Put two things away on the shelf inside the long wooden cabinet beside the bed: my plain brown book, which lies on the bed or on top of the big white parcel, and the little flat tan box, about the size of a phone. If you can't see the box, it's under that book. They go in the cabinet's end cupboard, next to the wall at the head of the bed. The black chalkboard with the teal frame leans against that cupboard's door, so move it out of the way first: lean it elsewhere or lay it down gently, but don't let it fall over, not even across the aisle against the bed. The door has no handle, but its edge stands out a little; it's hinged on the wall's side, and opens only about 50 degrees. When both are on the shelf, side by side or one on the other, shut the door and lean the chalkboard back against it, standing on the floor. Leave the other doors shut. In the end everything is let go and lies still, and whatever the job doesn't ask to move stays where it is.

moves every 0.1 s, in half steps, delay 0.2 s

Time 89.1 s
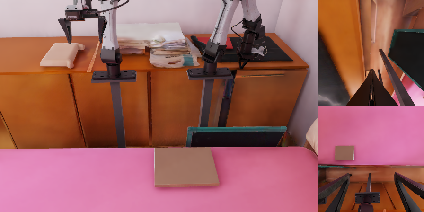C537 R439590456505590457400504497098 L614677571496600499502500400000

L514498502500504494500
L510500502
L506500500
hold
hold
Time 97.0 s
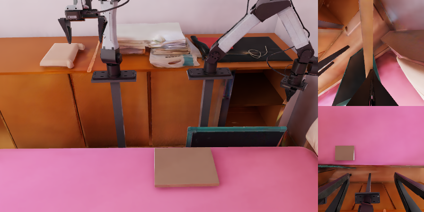C537 R439590456505590457400504497098 L653683502499600498578500437000

L496500506
L496500506
L496500506
L498500506
L496500504
L496500504
L496500502
hold
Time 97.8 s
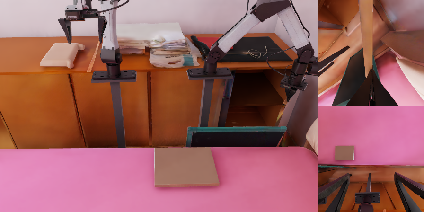C537 R439590456505590457400504497098 L653683502500600498578499437000

hold
L492464500502504500500
L484428498502506500500
L439418476508536498514
L403416451514566492507
L372444432522592493506
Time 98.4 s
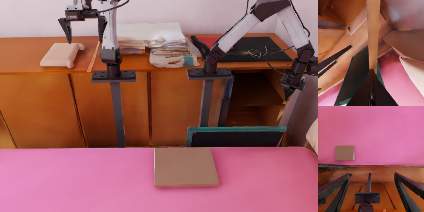C537 R439590456505590457400504497098 L650681502497600501576503435001

L366476428528604497500
L382498438530604493500
L396502447532602489500
L408496447529602483506
L420490442525604477506
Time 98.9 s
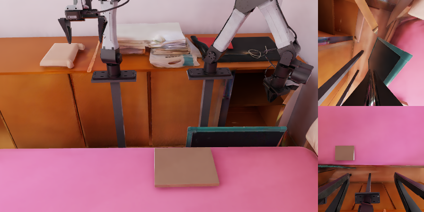C537 R439590456505590457400504497098 L622675488501598518525517405007

L422490438519604473506
L420490436517602471500
L420490432511602466505
L418488427505602464500
L414488425499600462505
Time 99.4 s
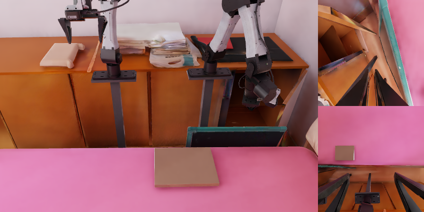C537 R439590456505590457400504497098 L600677478527593526459536416015

L408486421493600462500
L400484419487598460505
L392484419483598459500
L380486422475596457506
L370488424471594457500
